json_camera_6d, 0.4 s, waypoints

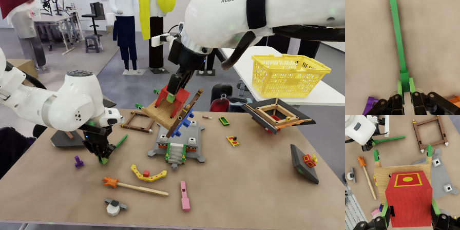R 10 -68 614, -31 69 66, 45 -51 74, 69. L -264 169 719, -2 83 56, 93 22 -30, 14. Camera 577, 2 -82 -57
{"right": {"position": [0.010, -0.068, 0.614], "rotation": [-0.839, -0.523, 0.148, 0.446, -0.506, 0.738], "gripper": 0.069}, "left": {"position": [-0.264, 0.169, 0.719], "rotation": [0.373, -0.515, 0.772, 0.928, 0.224, -0.299], "gripper": 0.014}}

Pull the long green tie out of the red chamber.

{"right": {"position": [0.010, -0.068, 0.614], "rotation": [-0.839, -0.523, 0.148, 0.446, -0.506, 0.738], "gripper": 0.029}, "left": {"position": [-0.264, 0.174, 0.724], "rotation": [0.372, -0.516, 0.771, 0.928, 0.219, -0.301], "gripper": 0.000}}
